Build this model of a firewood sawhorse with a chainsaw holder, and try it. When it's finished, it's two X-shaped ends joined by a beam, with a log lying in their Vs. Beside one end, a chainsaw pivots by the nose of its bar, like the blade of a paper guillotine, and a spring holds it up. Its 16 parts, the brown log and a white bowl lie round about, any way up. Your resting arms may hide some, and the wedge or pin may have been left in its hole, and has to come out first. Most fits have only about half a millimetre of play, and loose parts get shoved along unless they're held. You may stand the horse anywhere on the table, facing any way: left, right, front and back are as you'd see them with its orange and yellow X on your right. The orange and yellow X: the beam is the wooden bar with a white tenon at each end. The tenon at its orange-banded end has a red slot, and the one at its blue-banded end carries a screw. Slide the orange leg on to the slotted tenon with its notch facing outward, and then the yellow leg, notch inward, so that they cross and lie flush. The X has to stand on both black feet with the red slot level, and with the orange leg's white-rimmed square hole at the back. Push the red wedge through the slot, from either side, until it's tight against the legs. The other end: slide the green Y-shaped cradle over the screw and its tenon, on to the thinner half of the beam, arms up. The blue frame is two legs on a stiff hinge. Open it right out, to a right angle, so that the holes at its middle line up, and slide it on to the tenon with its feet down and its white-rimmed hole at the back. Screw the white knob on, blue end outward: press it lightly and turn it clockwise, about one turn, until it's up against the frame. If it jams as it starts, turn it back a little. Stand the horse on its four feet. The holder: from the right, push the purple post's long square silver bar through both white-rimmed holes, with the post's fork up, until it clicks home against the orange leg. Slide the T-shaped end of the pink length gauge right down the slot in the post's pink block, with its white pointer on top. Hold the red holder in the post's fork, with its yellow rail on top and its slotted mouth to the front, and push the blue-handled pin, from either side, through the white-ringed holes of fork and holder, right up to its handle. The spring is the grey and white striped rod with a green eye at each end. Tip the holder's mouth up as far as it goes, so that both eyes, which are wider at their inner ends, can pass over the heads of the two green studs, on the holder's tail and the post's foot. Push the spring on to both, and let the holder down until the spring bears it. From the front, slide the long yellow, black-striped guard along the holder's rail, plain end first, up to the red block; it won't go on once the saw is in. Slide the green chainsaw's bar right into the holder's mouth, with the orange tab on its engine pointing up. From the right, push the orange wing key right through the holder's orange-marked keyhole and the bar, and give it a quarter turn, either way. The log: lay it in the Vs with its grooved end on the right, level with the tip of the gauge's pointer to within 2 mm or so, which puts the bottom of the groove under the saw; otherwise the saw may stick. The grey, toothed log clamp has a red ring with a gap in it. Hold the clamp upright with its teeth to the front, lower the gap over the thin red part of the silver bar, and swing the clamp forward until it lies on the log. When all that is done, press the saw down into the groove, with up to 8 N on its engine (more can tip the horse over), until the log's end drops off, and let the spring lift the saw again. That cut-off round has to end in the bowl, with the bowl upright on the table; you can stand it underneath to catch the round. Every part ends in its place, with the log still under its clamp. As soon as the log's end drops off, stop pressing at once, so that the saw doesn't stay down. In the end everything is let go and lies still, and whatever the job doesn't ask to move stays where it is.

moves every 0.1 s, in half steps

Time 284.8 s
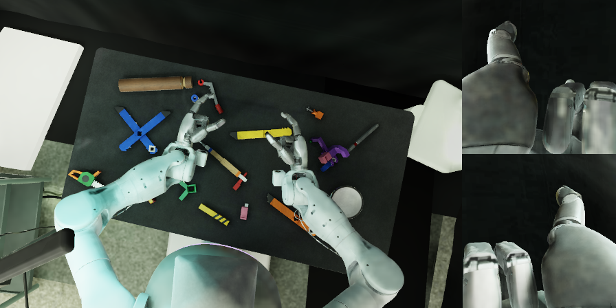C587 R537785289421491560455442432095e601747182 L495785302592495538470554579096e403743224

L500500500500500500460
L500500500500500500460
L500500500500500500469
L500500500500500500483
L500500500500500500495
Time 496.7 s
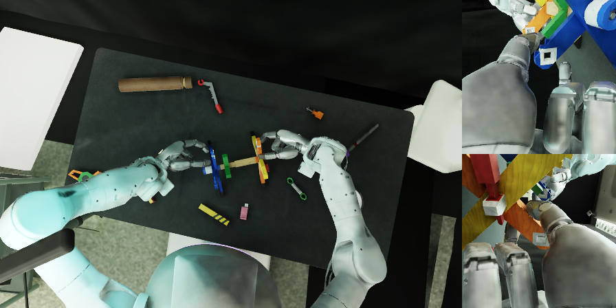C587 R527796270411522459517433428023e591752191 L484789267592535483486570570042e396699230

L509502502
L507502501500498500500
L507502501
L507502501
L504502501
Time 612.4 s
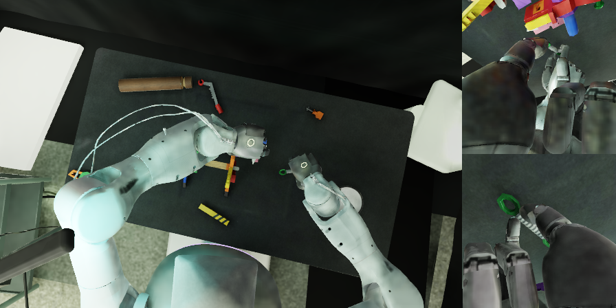C587 R561813256513599493511492401008e609741170 L521768273514598511598485512022e435681238

R489496514492504519495 L511482509489480494500
R486496514492504522495 L511482512486478492500
R482496519490502528495 L512482514483474489500
R489498514493502518495 L507490508489484494500
R489496514495502516495 L507490508488482496500
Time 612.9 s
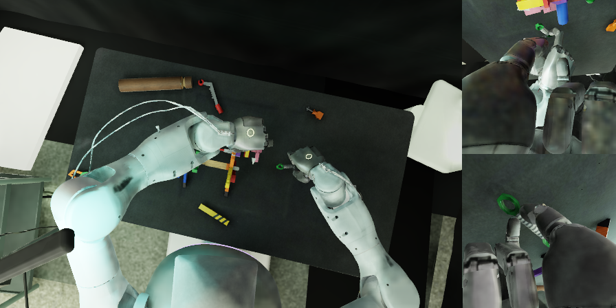C587 R558812260493599486510486401008e607742173 L523764276520598503593480532022e432682238

R483496517492504527495 L509488515481474492500
R481496521490504528495 L506492518481472492500
R481496521490504528495 L505494517481472492500
R481494521493504528495 L505498517479472491500
R479496519494504526495 L502502517478472492500
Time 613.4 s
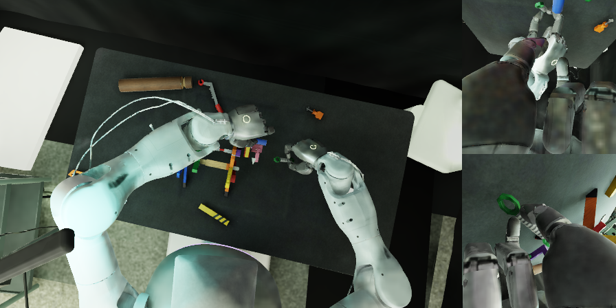C587 R552811265464591478510480403008e603746178 L525762281529595489577483562022e429686239

R479496519497504526495 L500508516477472494500
R479496519497506526495 L497512516477472494500
R479496519497506523495 L496516515477474494500
R479496519500504523495 L496518515477474494500
R479496519501506524495 L496522512477476494500
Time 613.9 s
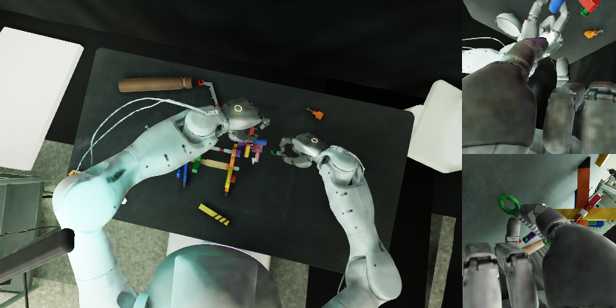C587 R547810271443579479510481402008e599750182 L524766285539589477558496582022e427692241

R478496518500506523495 L496524512479478494500
R478496518501506521495 L494524511481480495500
R478496518504508521495 L494524508481484495500
R479498517505508519495 L494524508481484495500
R479498517505508519495 L494526508483484496500
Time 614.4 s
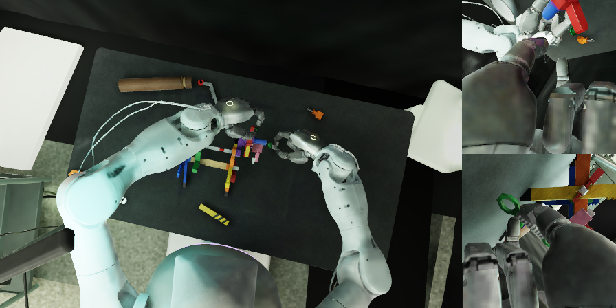C587 R541809276427567485506485401008e594754184 L523772288548582469542509590022e426698242

R478496518507508521495 L494526508483484496500
R479496517506508518495 L494524508483484496500
R488498508505504509495 L495514503488492498500
R488498508505504509495 L496512502491492498500
R486498512506506512495 L498516506488488496500
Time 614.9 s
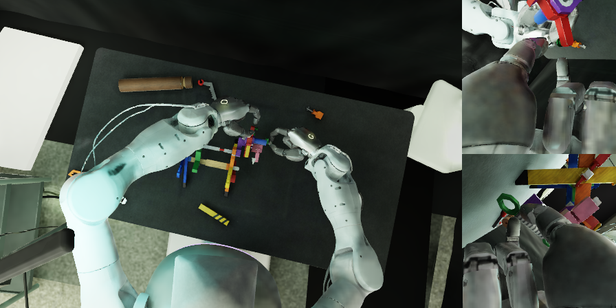C587 R537808280418557493502491400008e591758184 L521777290554577465532519593022e425703242

R485498509504504511495 L496516505488490498500
R487498510504504511495 L499508502494496501500
R487498510504506511495
R488498508504506508496
R491498508504504508496
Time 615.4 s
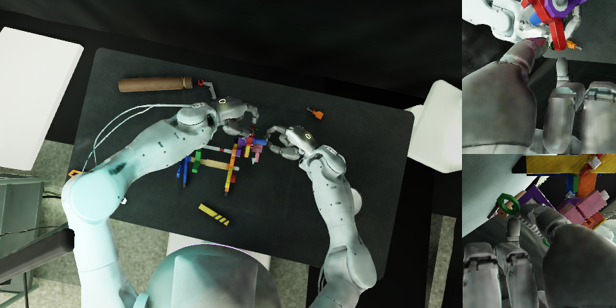C587 R534807282413549500498495400008e587761185 L521779290555575464529523593022e425704242

R489498507504502508496
R489498507502502507496
R492498507502504507496
R493498505503504505496
R493500505502502504496
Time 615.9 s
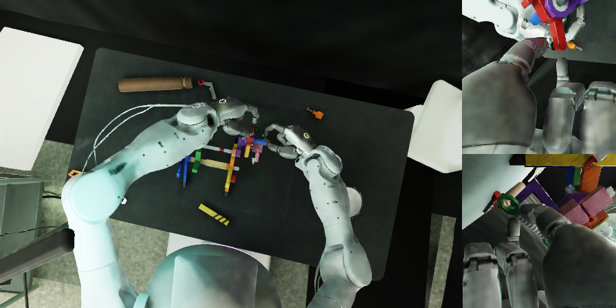C587 R532807284411545503495498400008e585762185 L521779290555575464529523593022e425704242

R493498505502502504496
R495498503
R495500503502502504496
R493498505502502507496
R492498504502502507496
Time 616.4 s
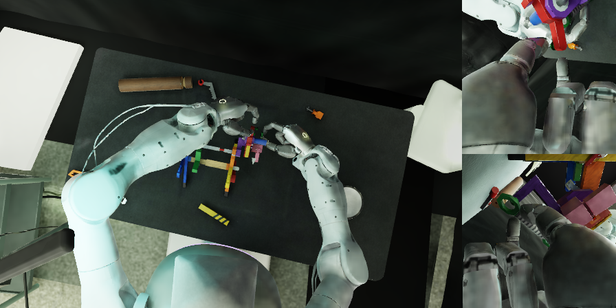C587 R530807285409540506493499400008e583763186 L521779290555575464529523593022e425704242

R493498505503502505496
R495500503502502504496
R493498505502504504496
R493498505503504505496
R495500503
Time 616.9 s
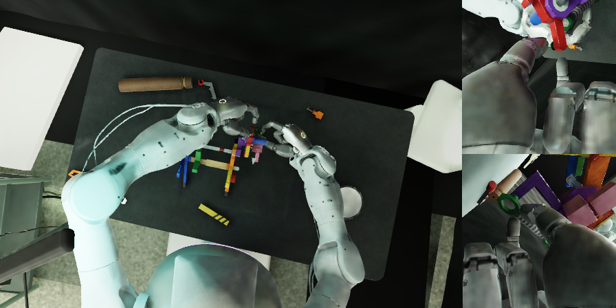C587 R529806286407536509491501400008e581765186 L521779290555575464529523593022e426705242

hold
hold
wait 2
L502510504
L507518508501502498500
L505514504
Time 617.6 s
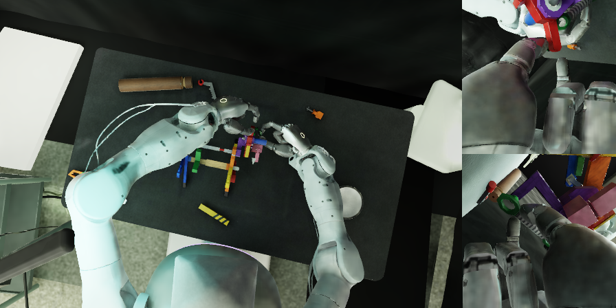C587 R529806286407536509491501400008e580765186 L522781291556575464530522593022e427706243

L500510503490496500500
L499512507479488501500
L499514507476486501500
L498514506477486500500
L499516504477484500500
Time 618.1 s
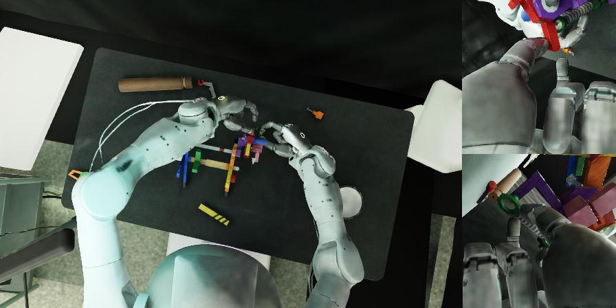C587 R529806287407536509491501400008e580765186 L521784293560568457521538590022e429710243

L497516503477486500500
L499510502487492500500
L499508502490492500500
L499510502484490500500
L497510500484492500500
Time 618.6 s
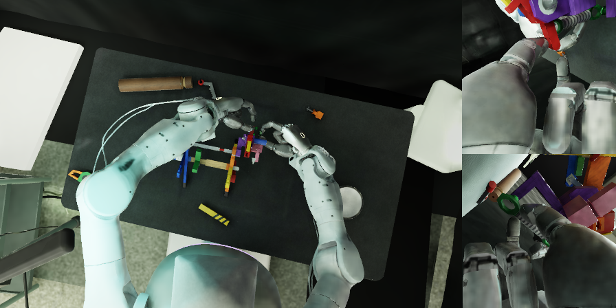C587 R529806287407536509491501400008e580765186 L521787293565560453512553584022e430714243

L500508500487492500500
L500510500487492500500
L498510499487494500500
L498508499490494500500
L498508499490494500500
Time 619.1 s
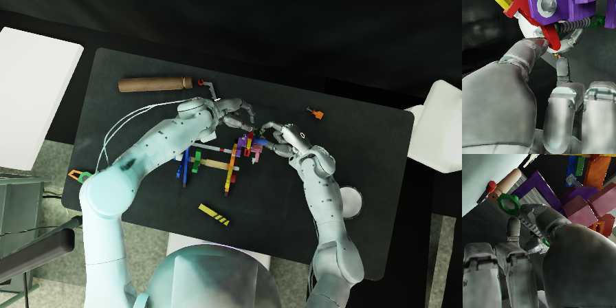C587 R529806287407536509491501400008e580765186 L521789293569554451507563578022e430716243

L497508500489492501500
L498508499489492501500
L498508499490494500500
L498506499493496499500
L498504499492496501500
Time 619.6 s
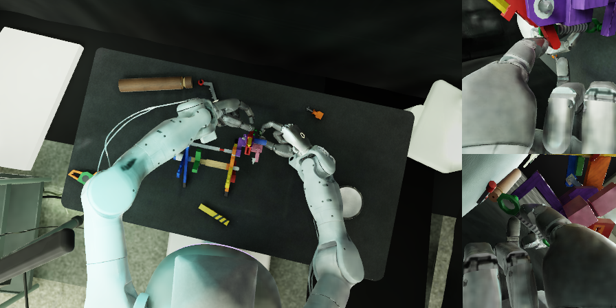C587 R529806287407536509491501400008e580765186 L521791293571549450503569572022e431718243

L498506499490494500500
L500508497490492500500
L498508499489492501500
L497506500492496501500
hold
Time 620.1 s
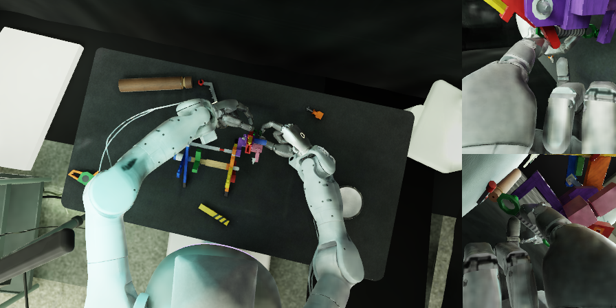C587 R529806287407536509491501400008e580765186 L520792292574545450499575566022e431719242

hold
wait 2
R497500500499502502496
R494500501500502503496 L501502498
R492500501500502503496
R492500501500504503496 L498502499
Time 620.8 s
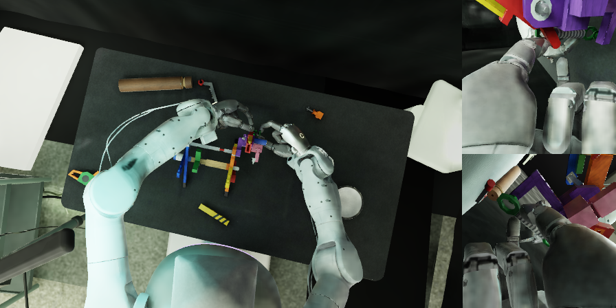C587 R528806287407535510489501401008e580765186 L520793292574545450499576565022e431720242

R493502502
R494502501500502503496 L500502500
hold
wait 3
R498500499
R497498500
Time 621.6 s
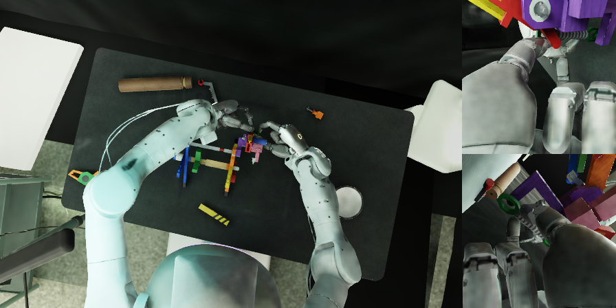C587 R526806287406533512488502401008e579766186 L520793292574544450499576565022e431720242

R494500501
R493500502
R493500502
R492500501
R492500501
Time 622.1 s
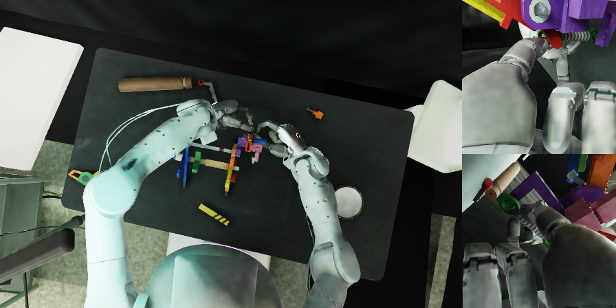C587 R525806287406533513487502401008e578766186 L520793292574545450499576565022e431720242

R492502501
R492502501
R492502501
R496500499
R498500499
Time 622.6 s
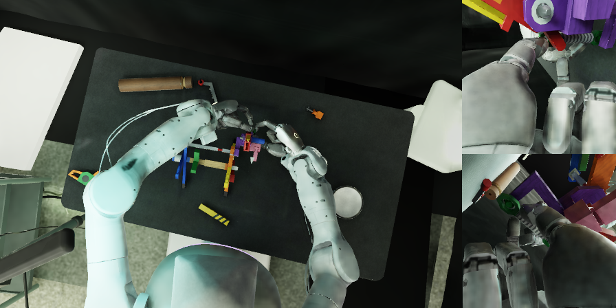C587 R523806288406533513487501401008e578767186 L520793292574545450499576565022e431720242

hold
hold
R500502500498502499496 L496500502
L493500502
R503502500500502497496 L492500501
L492498501
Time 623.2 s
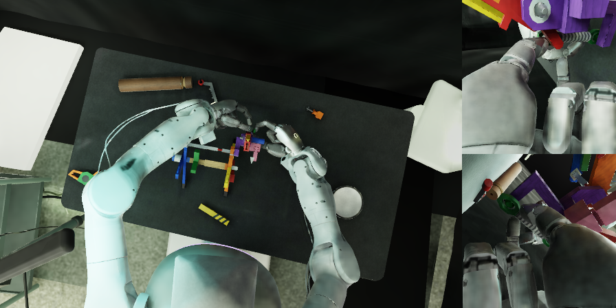C587 R523806288407534514486501401008e578767185 L519793292574545450499576565022e430720242

L493498502
R502500501500500497496 L493500502
hold
hold
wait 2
R500500500497500500496 L502498501
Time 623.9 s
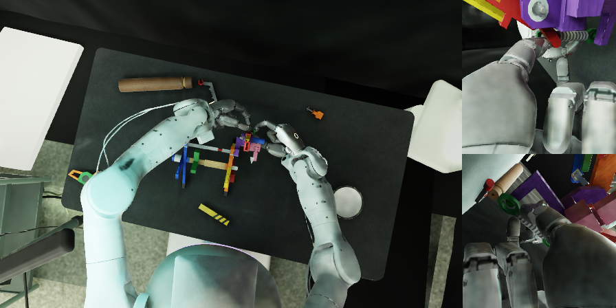C587 R523806288407535513486501401008e579766185 L518793292574545450499576565022e429719242

R499502502496498502496 L500496503
R500500503
hold
R496498499
R493500499
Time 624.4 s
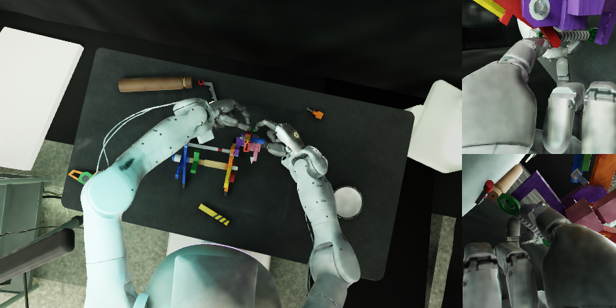C587 R523806288407535512487500401008e578766186 L518793293574545450499576565022e430719242

R493500502
R493500502
R496500502
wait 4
R497500500
R494498501
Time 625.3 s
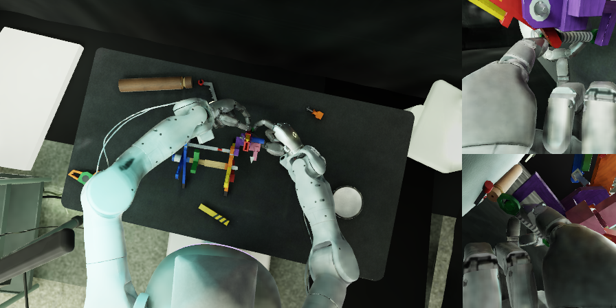C587 R522806288407534512487499401008e578766186 L518793293574545450499576565022e430719242

R492498501
R494500501
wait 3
R498500499499500502496 L502498501
R498500499496500502496 L500494503
L502496501
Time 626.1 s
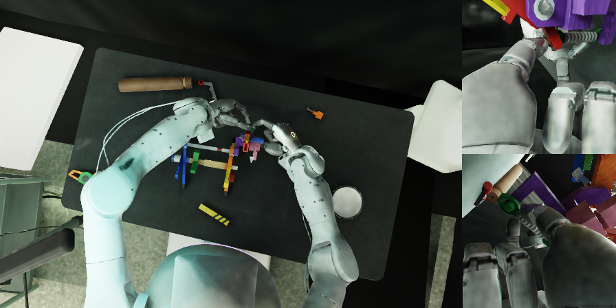C587 R521806289407534512486498401008e577767186 L518792293574545450499576565022e430719242

R500500500497500500496 L502496501
R502500501494500501496 L500494503
L500494503
hold
hold
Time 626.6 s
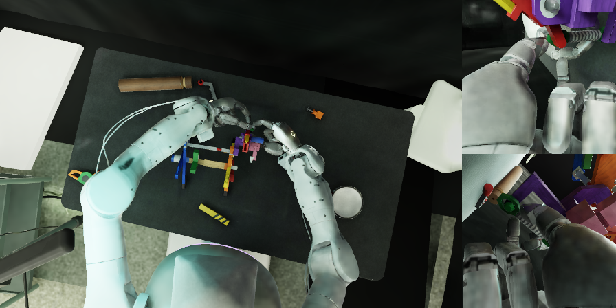C587 R521806289407534511487495401008e577767186 L518791293574545450499576565022e430718242

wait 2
R500500500500500500519 L499488502502500501510
R500500500500500500519 L496476502500502503510
R500500500500500500511 L495472503499502504505
L494472501
L493472502497500503500
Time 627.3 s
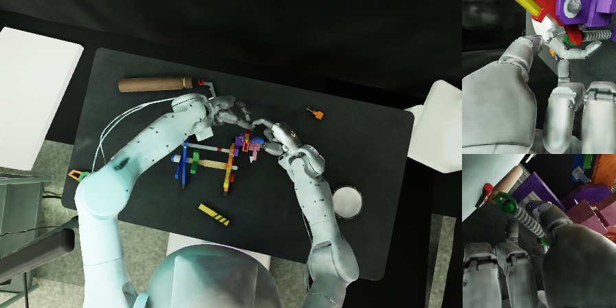C587 R521806289407534511487495401021e578766186 L517785294572546449497576565031e428714243

L495474503
L496474502499502504500
L494476501
R506500499 L496476502499502502500
R510500500 L493476502497502503500
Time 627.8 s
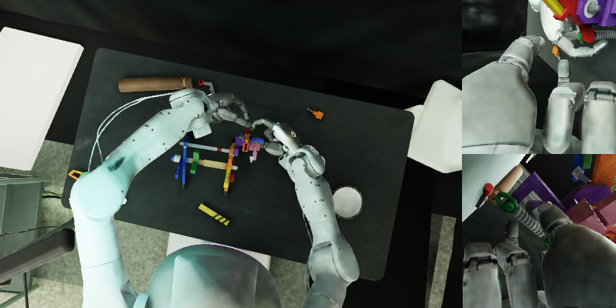C587 R521806289407534511487495401021e578766186 L516778294570548447496577564031e427710243

R511498499 L495472503e504468501
R510500498 L495472503499500504500e506466499
R510500498 L496472502
R511500499 L494474501497502503500
R511500499 L493474502
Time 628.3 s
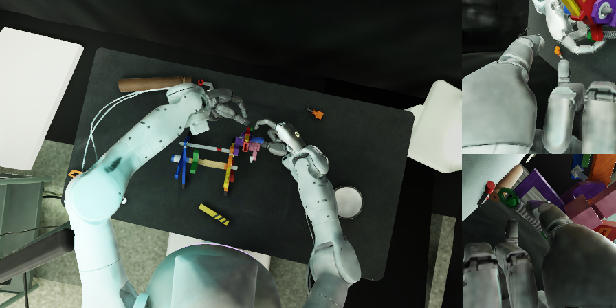C587 R524806288407534511487495401021e579766186 L514770295568549445494578562031e427703243

R510500498 L496476502500502503500e508470499
R510500498 L494476498500504503500e510464498
R511498499 L495474493502504504500
R511498499500500497500 L492476494502504504500
R511498499 L491474495
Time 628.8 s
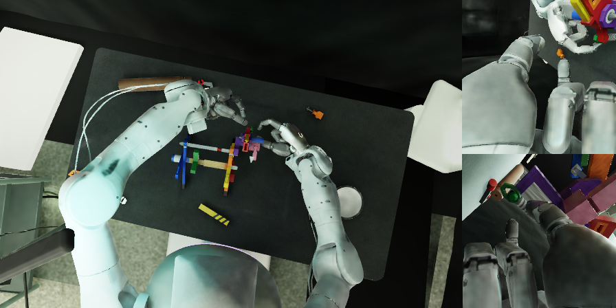C587 R527806288407535511487495401021e580765185 L513763293565551443494577563031e427696242

R511498499 L492476494503504503500
R510498498500498497500 L492476494503504503500e506462492
R510498498 L491474492500504503500e509458492
R508500499 L497480495
R512492497501498493517 L496494492504504501500
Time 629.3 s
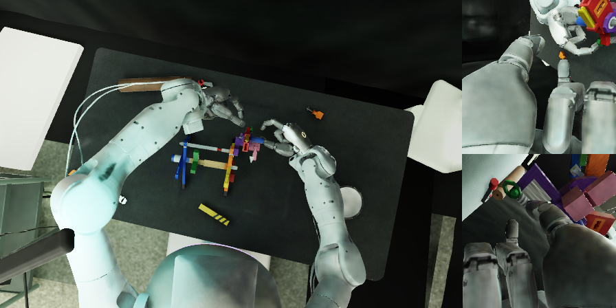C587 R530805287408537510487495401025e582764185 L511758291562553442495576564031e427689240

R519484495500496487517 L493498487506506499500
R522484495500494487508 L493496487506506499500
R521486496501494486500 L494496485506504499500e499474492
R517488498500496487500 L496496489506504499500e501476493
R517486495499496489500 L496498489506504499500
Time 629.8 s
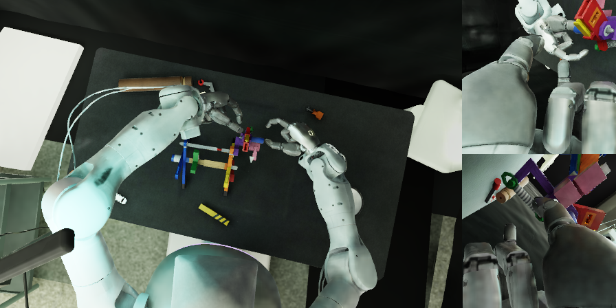C587 R535800286412548506492497400037e588760184 L509757287559556442498573568031e425685238

R519484495498494486500 L496504486507504498500
R521482496498494486500 L496504486507504498500
R519482495500496487500e515490494 L496502486504504498500
R521484493501494486500 L494502488506506499500
R515480491498494490500 L496504489507504498500
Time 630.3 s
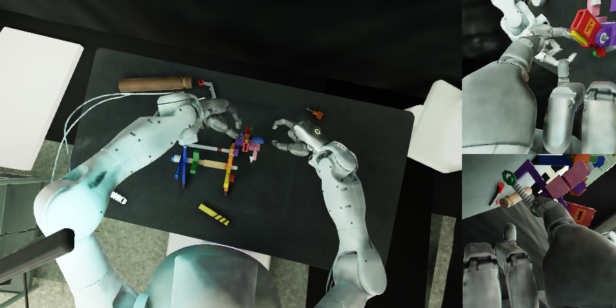C587 R540796285419558501497497400037e593756183 L508758284557558442503569572031e422683237

R508476491495494493500 L498504490505502497500
R506478489495492493500 L496504489504504498500
R507476488495492493500 L496502489504504498500
R506476487495494493500 L496504492504504498500
R504476488494494495500 L496504492506504499500
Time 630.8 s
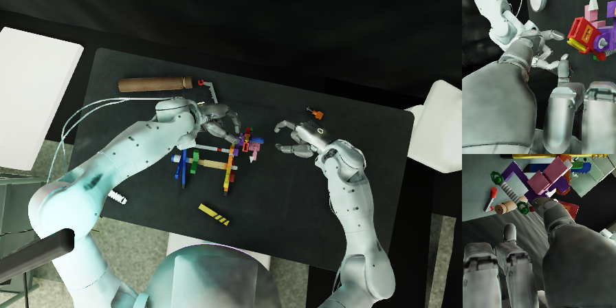C587 R542789281423563492503491400037e597752182 L507759281556559442507566575031e420683236

R505482491495494496500 L498504490
R500482490496494499500 L499502492504502498500
R493482487492494504500 L498504490
R490480487492494504500 L495504491504504498500
R491480485492494504500 L496504492506504499500
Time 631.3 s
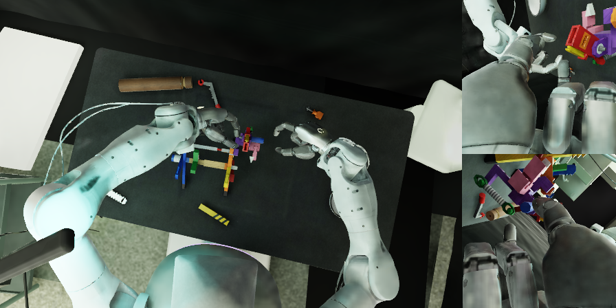C587 R540784278423561483509485402037e598750183 L507760278555561443509563577031e418682236

R491480485492494504500 L498504490506502499500
R491480485492494504500 L498504490504504498500
R493482489493496505500 L498504493
R490484490493496505500 L498504490504502498500
R488482486491496505500 L496504489507504498500
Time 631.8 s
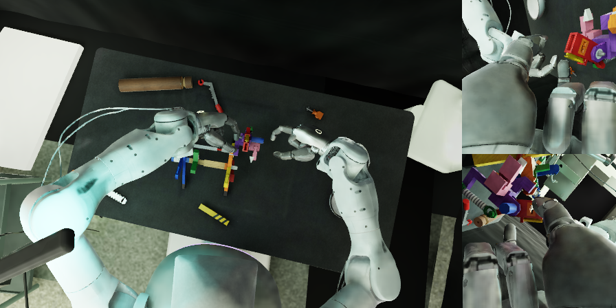C587 R538779274421556475515478404037e599749183 L506761275554563444512560579031e416682235

R488482486491494505500 L496504489504504498500
R488482486492494507500 L497504488504504498500
R486480486492496507500 L498504490504504498500
R486482486491494505500 L498504490504504498500
R492490491495496503500 L498504493
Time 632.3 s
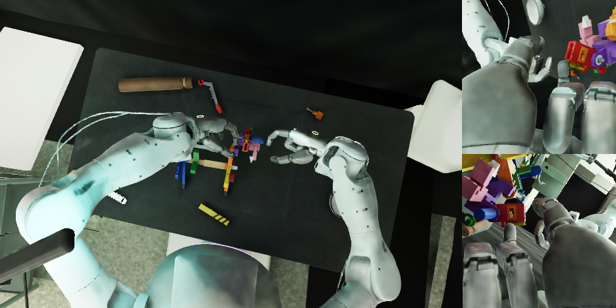C587 R534774270420550467521471406037e599749183 L506762272553564444516557580031e414682234

R492488491495498503500 L498504493504502498500
R487484487492496507500 L498504490507502498500
R488482486492494507500 L496504489506502499500
R488482486492494507500 L496504489504504498500
R486480486492494507500e509484505 L498504490504504498500
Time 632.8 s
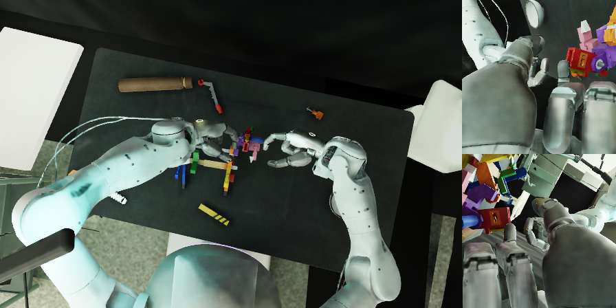C587 R531769266419542459527466410037e599748184 L505763269552565445519554582031e413682233

R486482486491494505500e511480506 L498504490504504498500
R495490493495498503500 L498502493
R492490491495498503500 L498504493504502498500
R488484486492496504500 L498504490506504499500
R488482486491494505500 L497504488504504498500
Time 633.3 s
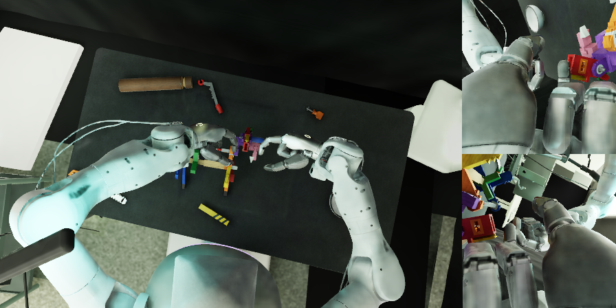C587 R528765263419535453532461414037e600746185 L504764267551567446523550583031e411682233

R487480487492494507500e508482506 L497504488505504497500
R486480486492494507500e511478506 L496506489504504498500
R488482486492496507500 L498504490504502498500
R492490491495498503500 L498502493
R493490492495496503500 L498502493503502500500
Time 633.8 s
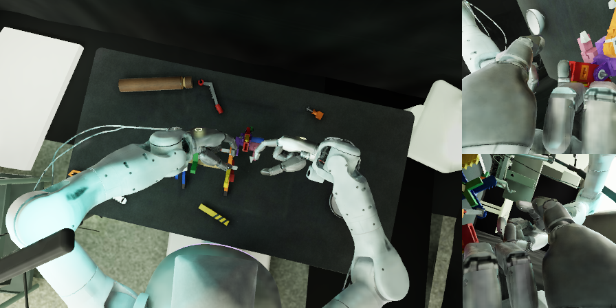C587 R525760260419527448538457418037e601743186 L503765264551568447525547584032e410682232

R490484487491494505500 L498504490506504499500
R487482484491494505500e508480506 L496504489507504498500
R486482486492494507500e509478505 L497504488504504498500
R487480487492496507500 L499504489504504498500
R487482484491496505500 L498504490505504497500
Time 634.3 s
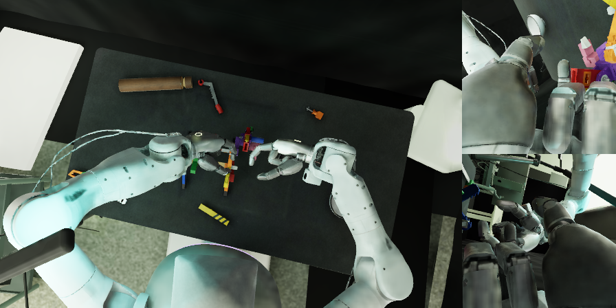C587 R522755256421519442544453424037e602740187 L503766261550569448529543585032e408682232

R495490491495496503500 L498504493
R493490492495496503500 L498504493503502500500
R487484487492496507500e506482505 L498504490504504498500
R487482484492494507500e506480505 L497504488504504498500
R488480486492496504500 L497504488506504499500
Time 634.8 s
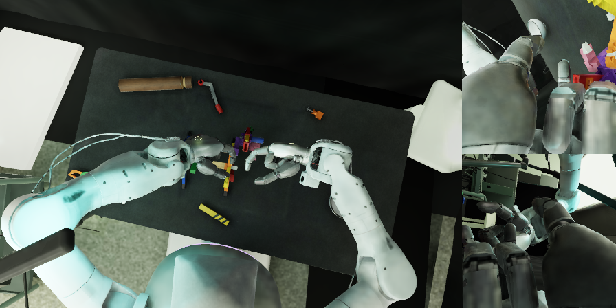C587 R519750252423510437551450430037e603737188 L502768258549571449532540586032e407682231

R486482486491496505500 L496504489506504499500
R487482487492494507500 L496504489504504498500
R492490491495496503500 L499502494
R492490491496498505500 L499502494504502498500
R487484487495498509500e504488501 L498504490504504498500
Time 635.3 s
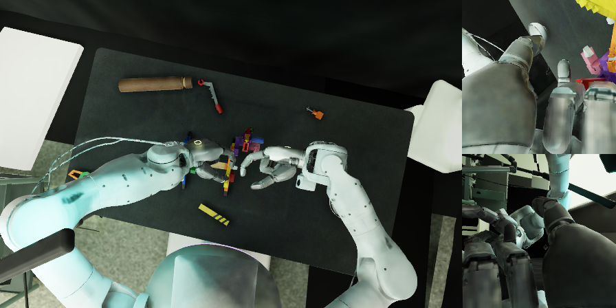C587 R515746249425502434556449435037e603736188 L501768256548572450535536586032e406682231

R487484484494496508500e506486502 L497504488504504498500
R487482484495496506500 L497504488505504497500
R486484486495498509500 L496504489504504498500
R486484486495498509500 L496506489504502498500
R490488490495498506500 L499504492
